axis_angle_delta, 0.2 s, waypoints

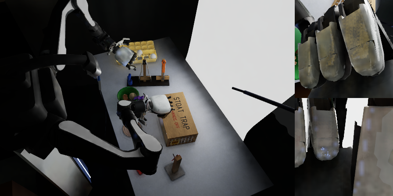R 393 -22 115, 24 61 -75, -96 24 -12, 17, tips 34 93 68, 35 50 73, 22 72 5, 35 72 -11, 51 70 -24. L 375 330 119, 0 1 -100, 40 -92 -1, 53, tips 35 -112 74, 37 -32 76, 19 -71 12, 34 -70 -2, 41 -78 -26. Camera 122 -570 1023, 22 56 -80, 93 -37 0

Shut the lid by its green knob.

right position: 0.0 0.0 -0.1; rotation: -0.38 0.46 -0.80 0.6; gripper: 0.0; thumb: 0.0 0.1 0.0; index: 0.0 0.0 0.0; ring: 0.0 0.0 0.0
left position: -0.7 0.4 -0.8; rotation: -0.24 0.09 0.97 2.3; gripper: 6.0; thumb: 0.0 0.1 0.0; index: 0.0 -0.1 0.0
